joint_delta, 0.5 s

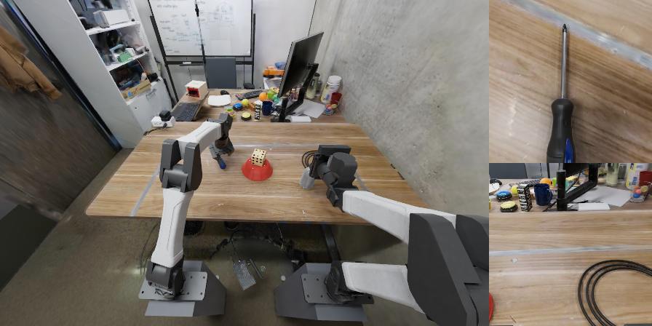R joints -1 77 32 29 0 0, 397 -258 133, 96 -2 -29, -2 -100 -1, 23. L joints -13 137 122 -50 -18 -36, 527 153 57, 46 21 -86, 45 -89 2, 61. Camera -58 22 632, 69 2 -73, 2 -100 -1

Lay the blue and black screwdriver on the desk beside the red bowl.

R500476534444500500489 L515540484540504527499
